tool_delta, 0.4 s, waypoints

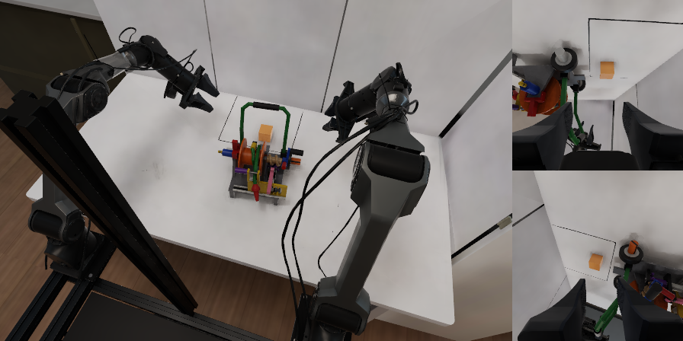R 196 612 592, -38 85 37, -20 32 -93, 37. L -132 643 704, 73 67 -14, 20 -1 98, 60. Camera 799, 0 82 57, 100 0 0

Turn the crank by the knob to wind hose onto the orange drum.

R500500500500500500501 L499497500502501502501
